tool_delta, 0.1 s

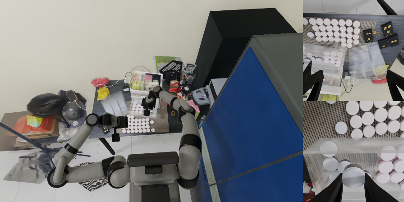R -40 1101 634, -2 100 -1, -99 -2 14, 28. L -225 938 432, -3 95 31, -100 0 -9, 89. Camera 1255, -1 84 54, 100 2 0

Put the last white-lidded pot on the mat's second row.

R520492471501496498495
